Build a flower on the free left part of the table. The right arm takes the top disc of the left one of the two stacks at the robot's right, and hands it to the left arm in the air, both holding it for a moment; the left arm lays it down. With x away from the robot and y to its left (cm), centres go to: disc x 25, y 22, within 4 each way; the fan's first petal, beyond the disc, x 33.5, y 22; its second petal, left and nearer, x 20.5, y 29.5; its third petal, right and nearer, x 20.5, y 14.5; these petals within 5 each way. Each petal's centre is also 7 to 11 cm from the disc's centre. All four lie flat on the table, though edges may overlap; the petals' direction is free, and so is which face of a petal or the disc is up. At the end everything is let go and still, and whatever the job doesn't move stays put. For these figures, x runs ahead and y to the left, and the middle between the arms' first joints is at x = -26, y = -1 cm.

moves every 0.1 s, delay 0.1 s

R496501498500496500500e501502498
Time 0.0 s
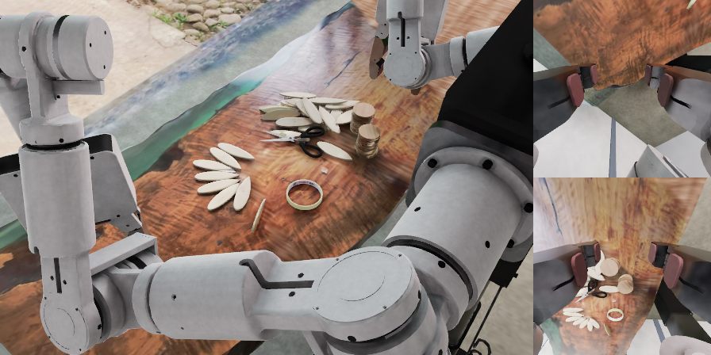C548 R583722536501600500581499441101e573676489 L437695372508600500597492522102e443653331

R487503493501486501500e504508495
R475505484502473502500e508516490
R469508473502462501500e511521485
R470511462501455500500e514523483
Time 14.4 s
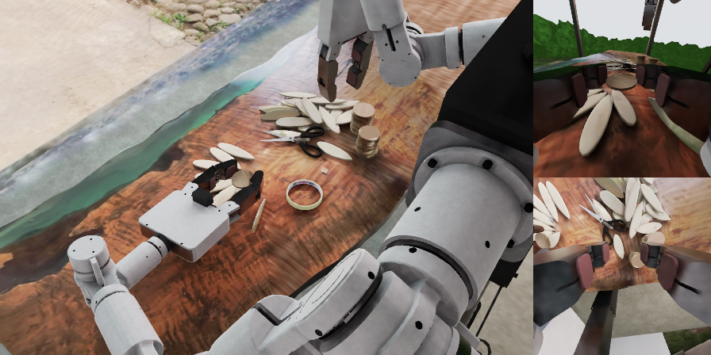C548 R543708511499600500582501558072e568669483 L482741465555513583584494446057e470698316

L429517396497490508500e506494425
L452510418497494507500e506491443
L474504451498497505500e503492468
L490502481e502497487
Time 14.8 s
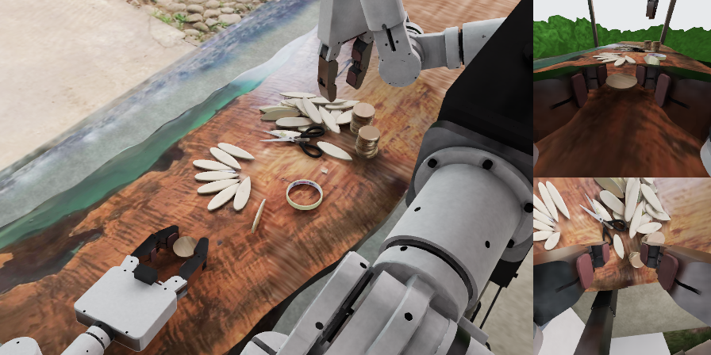C548 R543708511499600500582501558072e568669483 L456747426543520588590501456057e472696289

L499501496
hold
hold
hold
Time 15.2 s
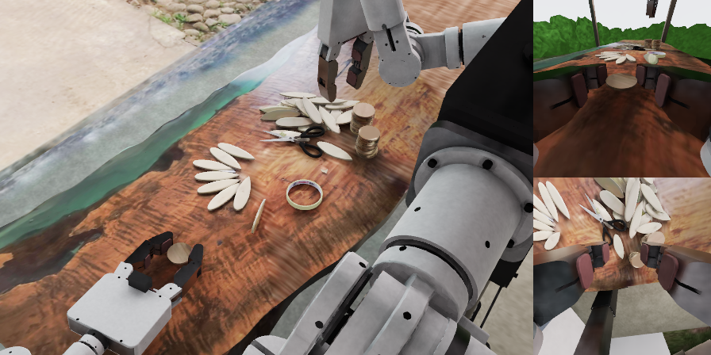C548 R543708511499600500582501558073e568669483 L454747423542521588590503457057e472696286

hold
hold
hold
hold
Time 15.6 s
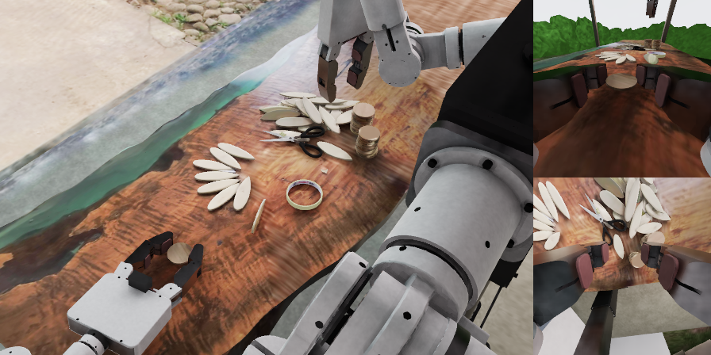C548 R543708511499600500582501558073e568669483 L454747423542521588590503457057e472696286

L500501500
hold
R500500500500500500505 L500502500
L500503500
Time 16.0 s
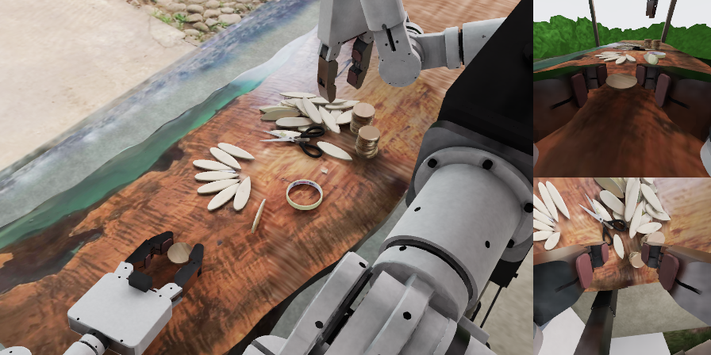C548 R543708511499600500582501558075e568669483 L454747423542521588590502457057e472696286

L500502500
L500502500
hold
L500502500
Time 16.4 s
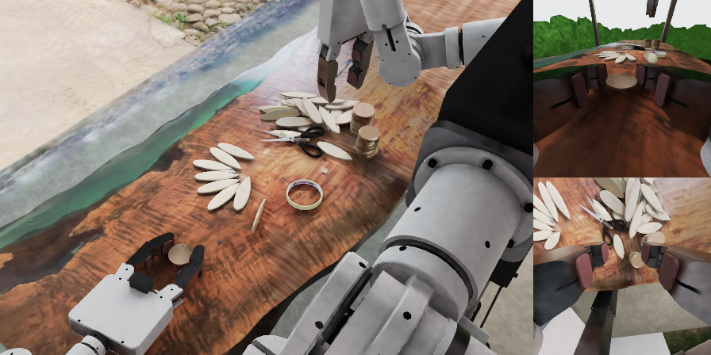C548 R543708511499600500581501558075e568669483 L455748423542521588590502457057e472696286

L499502500
L499502500
L500502500
L500502500
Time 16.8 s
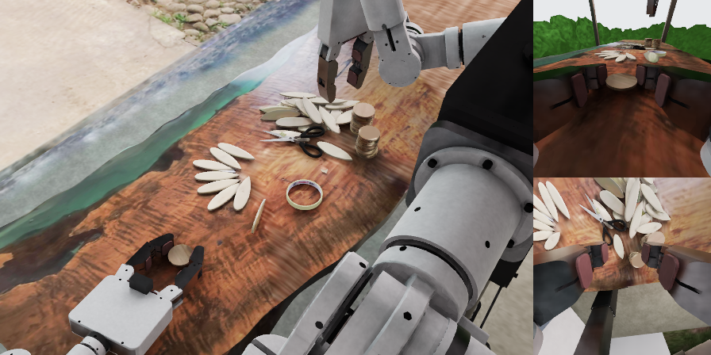C548 R543708511499600500581501558074e568669483 L454749423542521588590502457057e472696287

L500502500
L500500500
hold
hold
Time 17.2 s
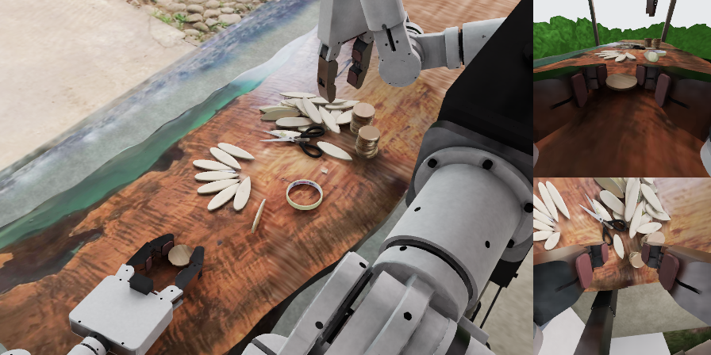C548 R543708511499600500581501558073e568669483 L454749423542521588590503457057e472696287

hold
hold
L500500500500500500518
L500500500500500500518
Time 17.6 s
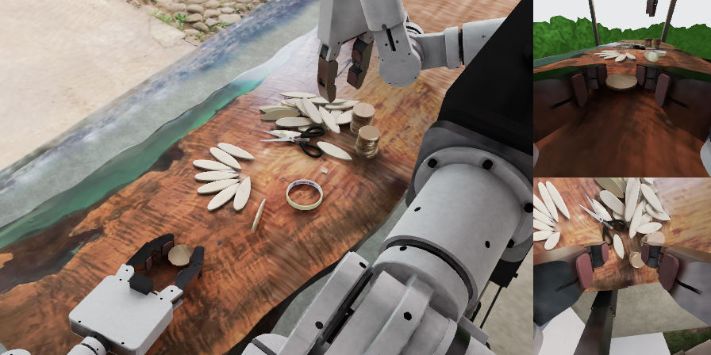C548 R543708511499600500581501558074e568669483 L454749423542521588590503457057e472696287

L500499500500500500505
L500498500
L500493500500500500505
L500487500
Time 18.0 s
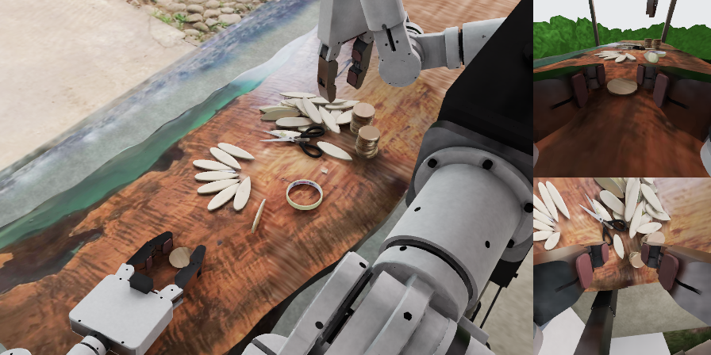C548 R543708511499600500581501558072e568669483 L455748424542521588590502457072e472696287

R500500500500500500505 L500477499
L500468500
L500480499500500501507
L500495499
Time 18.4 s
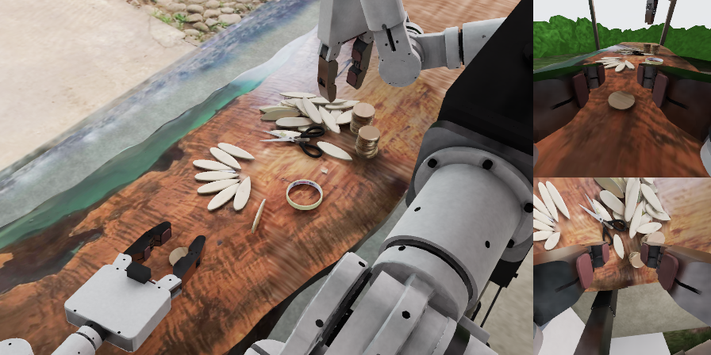C548 R543708511499600500581501558071e568669483 L455738424542521588590502457072e472694282

hold
L499500500500500500508
hold
hold
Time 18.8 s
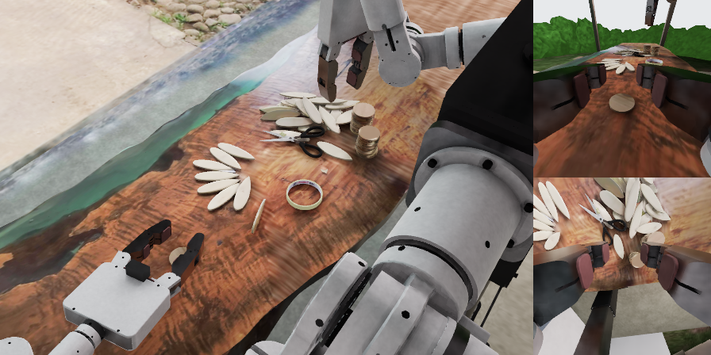C548 R543708511499600500581501558071e568669483 L455738424542521588590502457071e472694282

L500499500500500500507
hold
hold
L500500500500500500508
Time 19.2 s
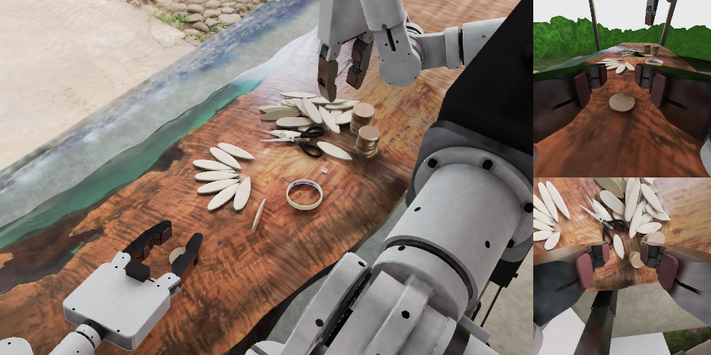C548 R543708511499600500581501558072e568669483 L454738424542521588590502457070e472694282

hold
hold
L500500500500500500507
hold
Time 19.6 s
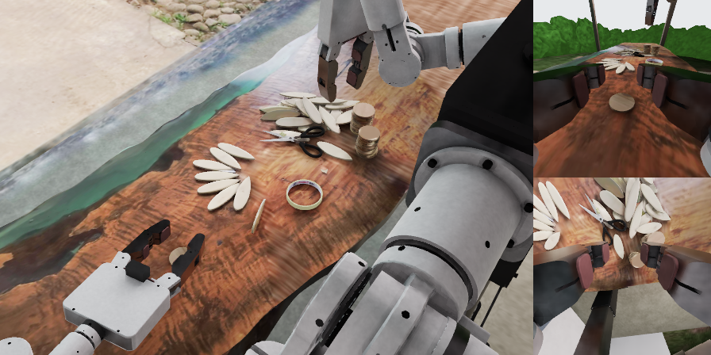C548 R543708511499600500581501558073e568669483 L454738424542521588590502457072e472694282

hold
L500500500500500500506
hold
hold
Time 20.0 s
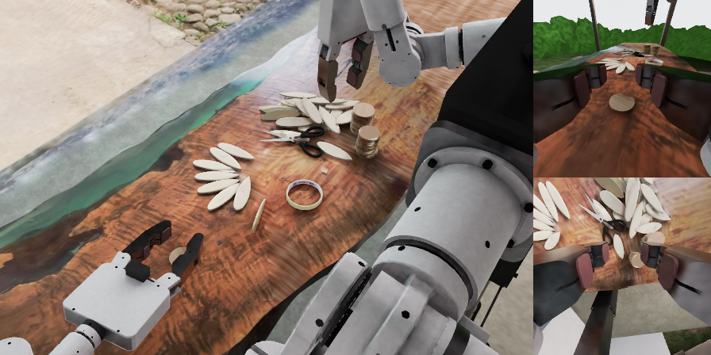C548 R543708511499600500581501558074e568669483 L454738424542521588590502457069e472694282

L500500500500500501506
hold
hold
L500501500500500500505
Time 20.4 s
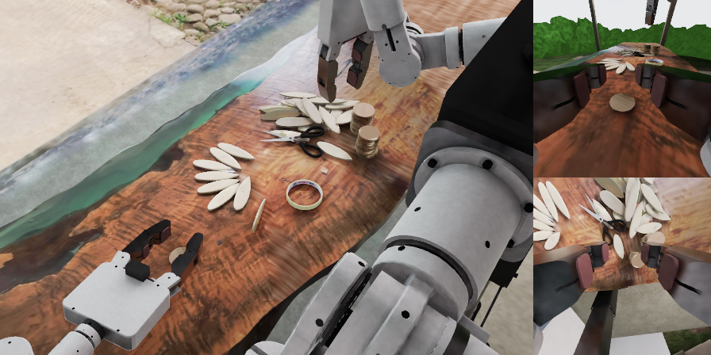C548 R543708511499600500581501558074e568669483 L454738424542521588590503457072e472694281

hold
hold
L500500500500500500506
hold
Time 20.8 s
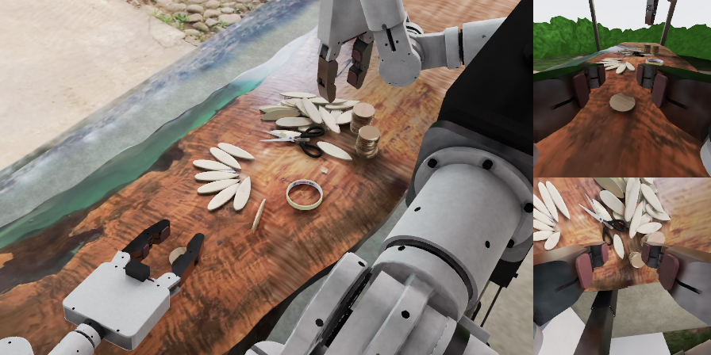C548 R543708511499600500581501558075e568669483 L454738424542521588590503457070e472694281

hold
hold
hold
hold
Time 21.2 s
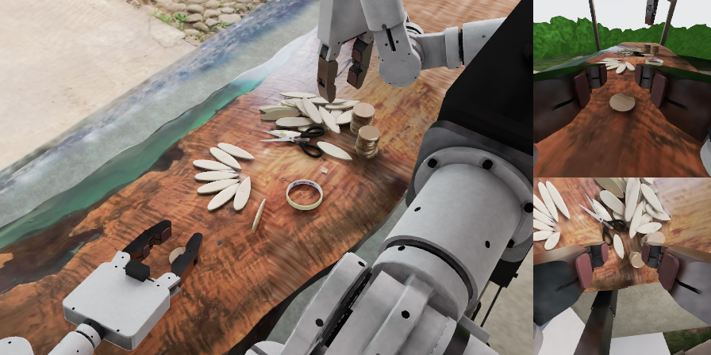C548 R543708511499600500581501558075e568669483 L454738424542521588590503457069e472694281

hold
hold
L500499500500500499505
hold
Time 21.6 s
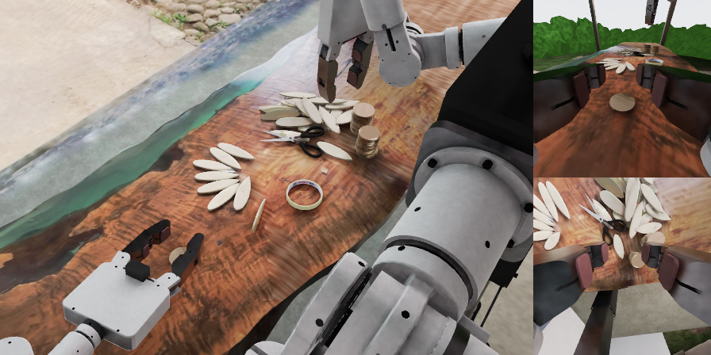C548 R543708511499600500581501558074e568669483 L454738424542521588590503457073e472694281

hold
L500500500500500500505
hold
hold
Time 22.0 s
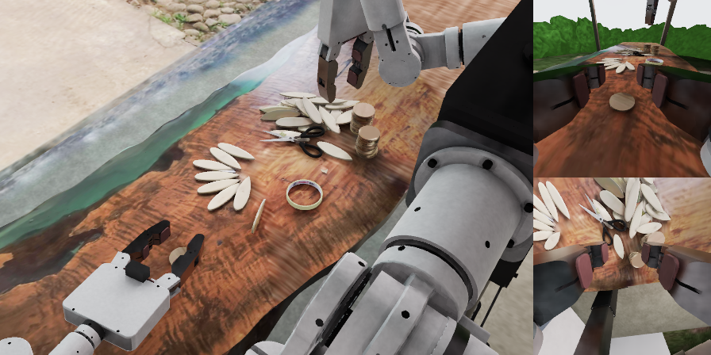C548 R543708511499600500581501558073e568669483 L454738423542521588590502457070e472694281

L500500500500500500505
hold
hold
L500500500501500500505
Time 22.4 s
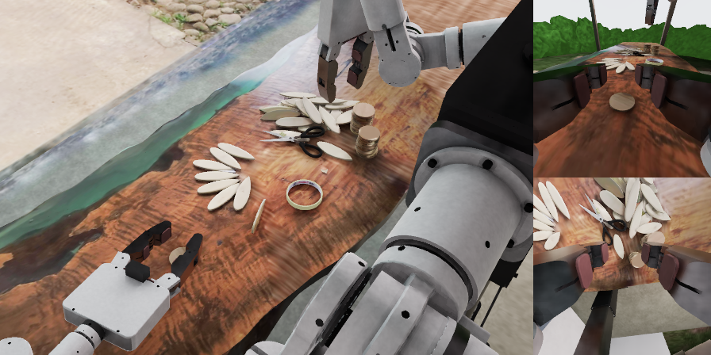C548 R543708511499600500581501558073e568669483 L454738423542521588590502457070e472694281

hold
hold
L500500500500500500506
hold
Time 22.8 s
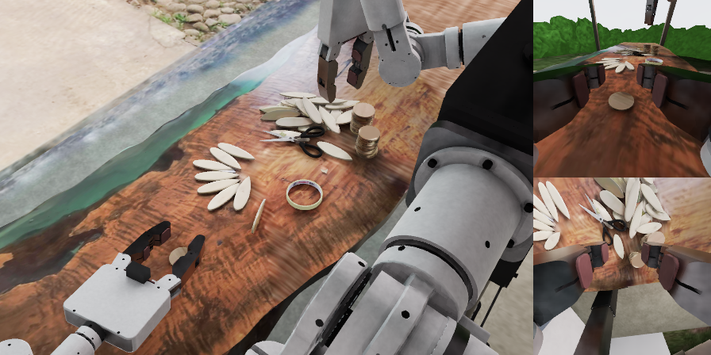C548 R543708511499600500581501558073e568669483 L455739423542521588590502457073e472694282

hold
L500500500500500500506
hold
hold
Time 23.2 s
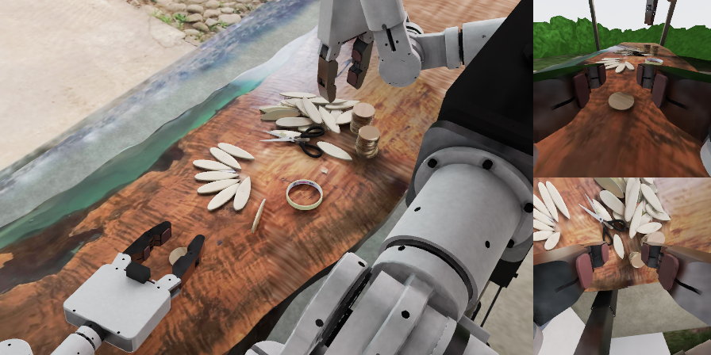C548 R543708511499600500581501558072e568669483 L455739423542521588590502457068e472694282

L501500500500500500508
hold
hold
L500500500500500500508
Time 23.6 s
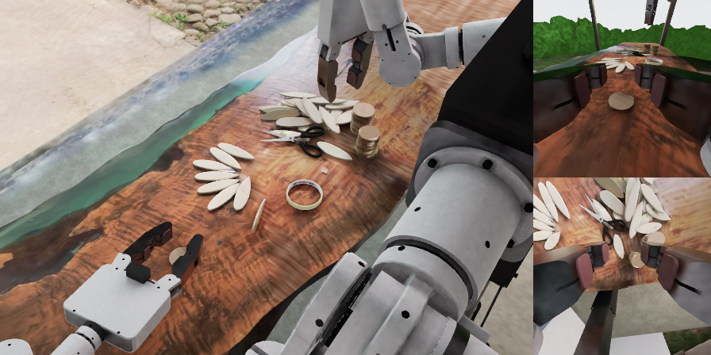C548 R543708511499600500581501558073e568669483 L455739423542521588590502457066e472694282

hold
hold
L500500500500500500507
hold
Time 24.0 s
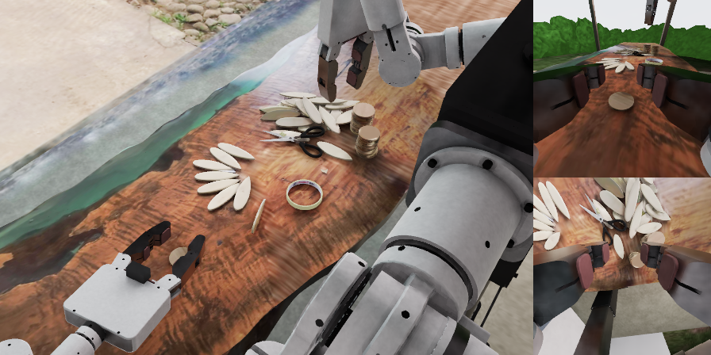C548 R543708511499600500581501558072e568669483 L455739423542521588590502457071e472694282

hold
L499500500500500500506
hold
hold
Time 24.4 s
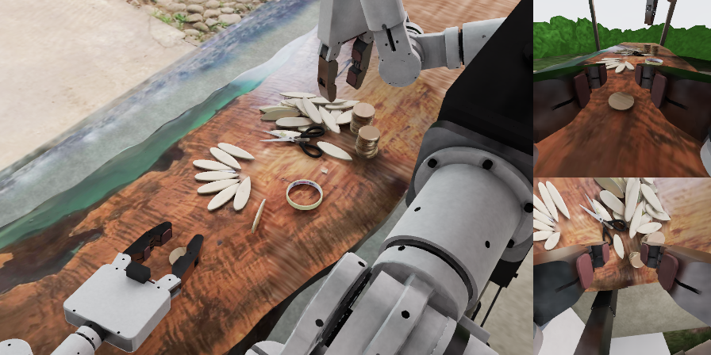C548 R543708511499600500581501558072e568669483 L455739423542521588590502457069e472694282

hold
hold
L500500500500500500505
hold
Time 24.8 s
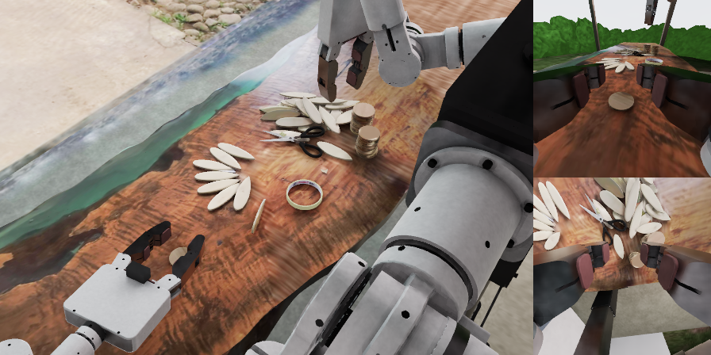C548 R543708511499600500581501558073e568669483 L455739423542521588590502457073e472694282

hold
hold
hold
hold
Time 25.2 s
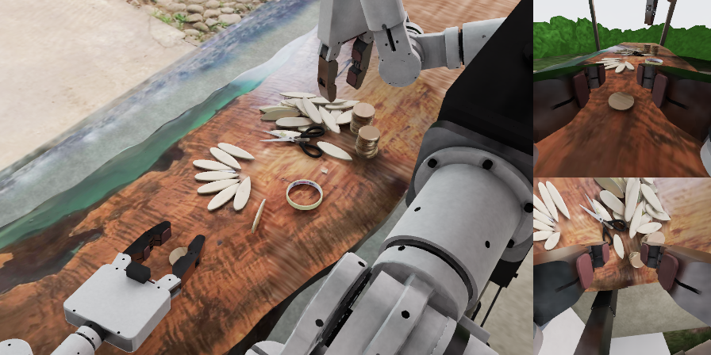C548 R543708511499600500581501558073e568669483 L455739423542521588590502457070e472694282

L500500500500500500505
hold
hold
L501500500500500500505
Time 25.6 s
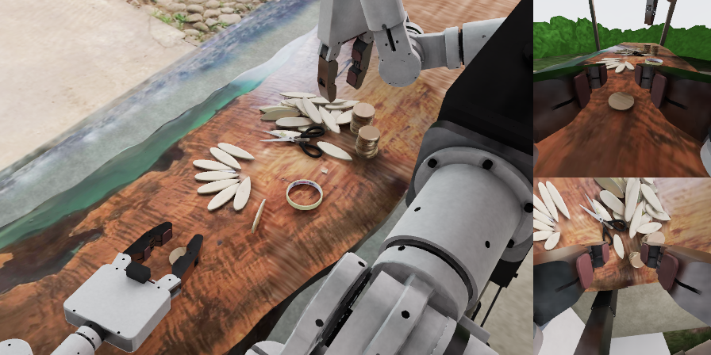C548 R543708511499600500581501558073e568669483 L455739423542521588590502457070e472694282

hold
hold
L500500500500500500506
L497503507500500501500e498502510
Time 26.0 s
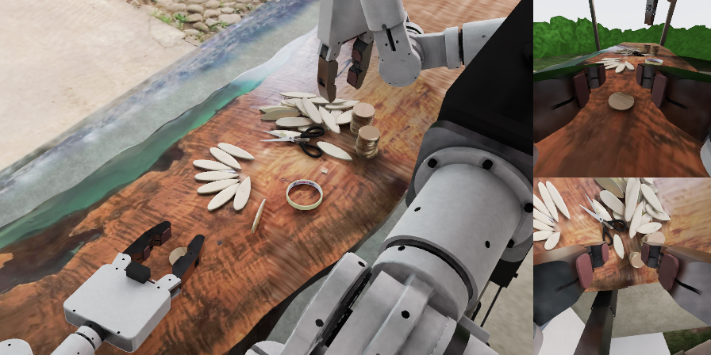C548 R543708511499600500581501558075e568669483 L455739423542521588590502457073e472694283

L493512525500501502500e496510536
L497518549501504502506e495514568
L514514569501507500500e494510592
L536505576501511499500e497500597
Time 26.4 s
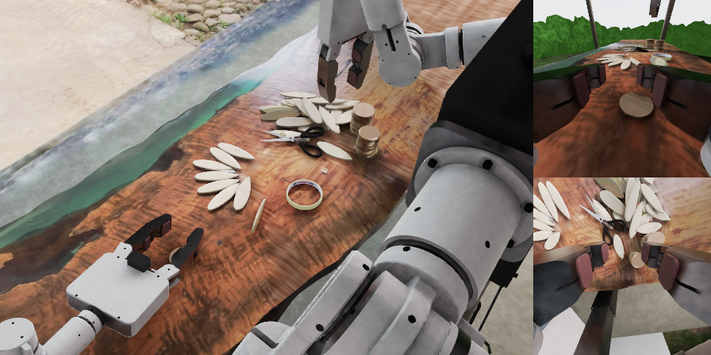C548 R543708511499600500581501558075e568669483 L454745436545522587588504453069e471697300

L549497566501513498506e499490585
L540492544501510498500e500489556
L517494518500504500500e501495522
L503498504500500500507
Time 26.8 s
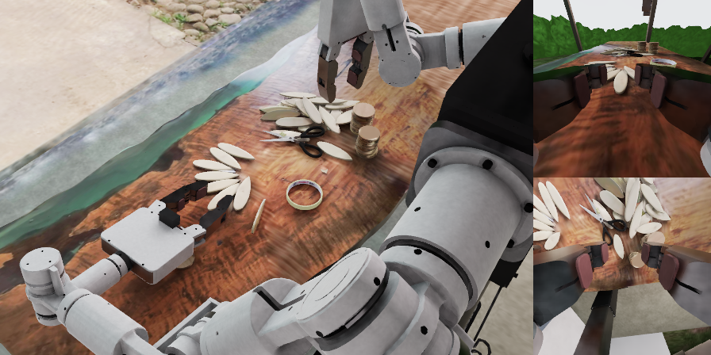C548 R543708511499600500581501558075e568669483 L469745458557520579581503441066e470695330

hold
hold
L500500500500500500506
hold
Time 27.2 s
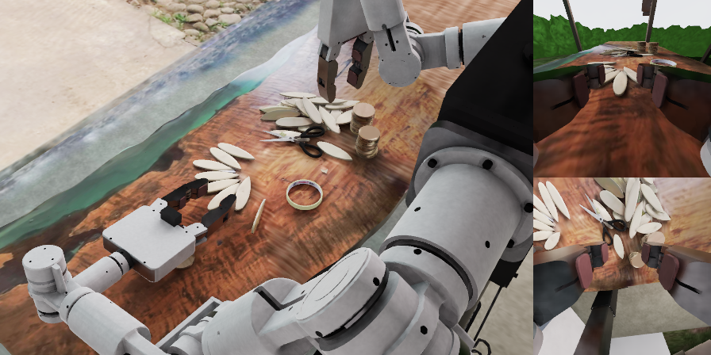C548 R543708511499600500581501558075e568669483 L470745459558521579580503441073e470696330

hold
L499500500500500500507
hold
hold
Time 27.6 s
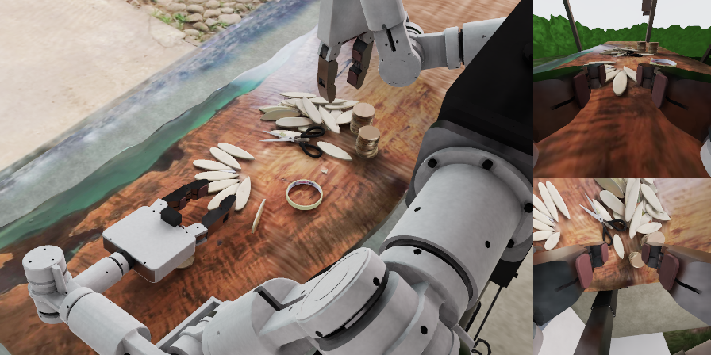C548 R543708511499600500581501558075e568669483 L470745459558521579580503441069e470696330

L500500500500500500507
hold
hold
L500500500500500500508
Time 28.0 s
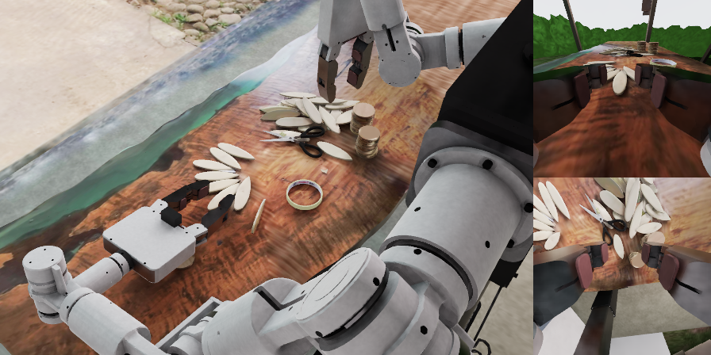C548 R543708511499600500581501558074e568669483 L470745459558521579580503441070e470696330

hold
R500500499500500500505
L500500500500500500507
L500501500500500500474
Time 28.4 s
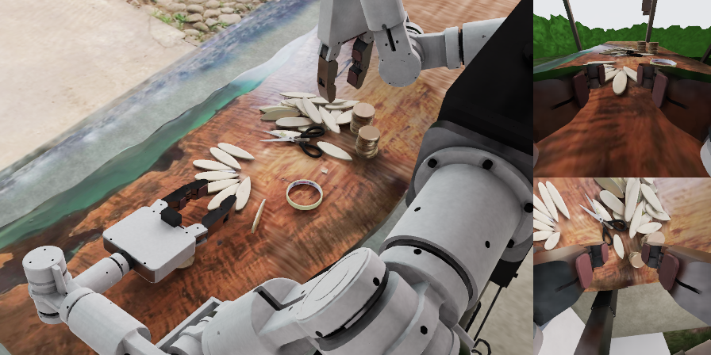C548 R543708511499600500582501558073e568669483 L470745459558521579580503441072e470696330

L499502500500500500476
L499502500500500500520
L499502500
L499502499500500500505
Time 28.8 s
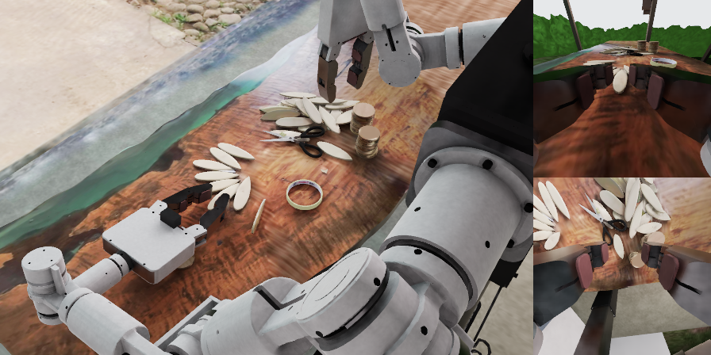C548 R543708511499600500581501558073e568669483 L470746459558521579580502441043e470695330

L498502499500500500506
L498502500
L499502500
L499501500500500500508
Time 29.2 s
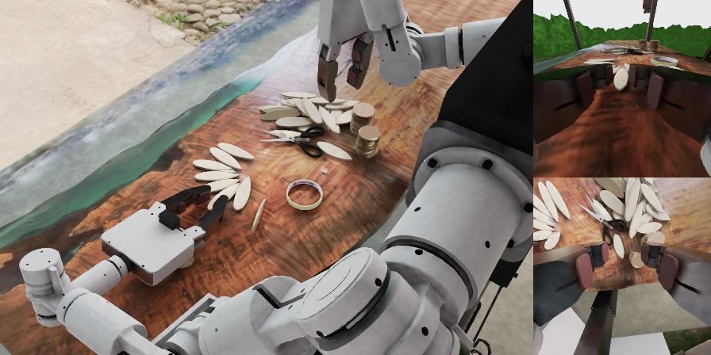C548 R543708511499600500581501558072e568669483 L469747458557521579581503441045e469694331

L499502500
L500502500
L500502500500500500508
hold
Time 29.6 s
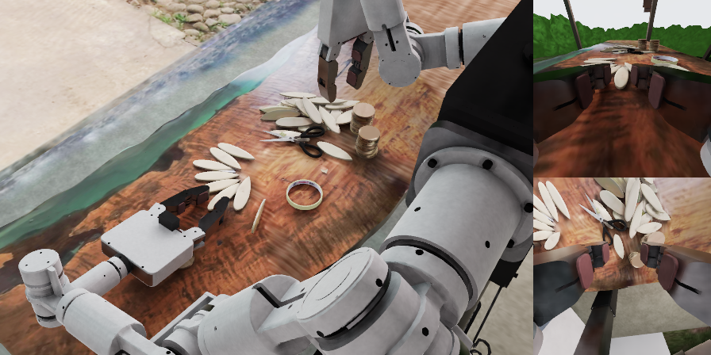C548 R543708511499600500581501558071e568669483 L469748458557521579581503441048e468693332

L500501500
L500502500500500500508
L500503500
L500502500
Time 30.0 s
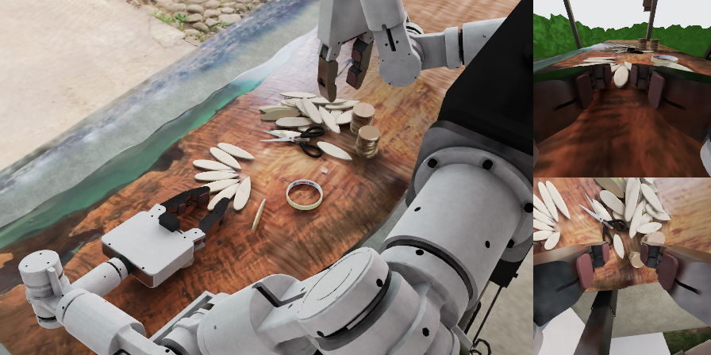C548 R543708511499600500581501558072e568669483 L469749458558521579581503441044e468693332

L500502500500500500507
L500503500
L500503500
L500503500
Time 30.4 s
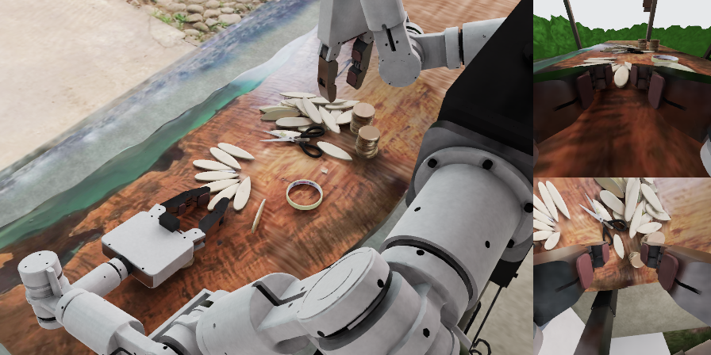C548 R543708511499600500581501558073e568669483 L469749458558520579581503441046e468692333

L500502500
hold
hold
hold
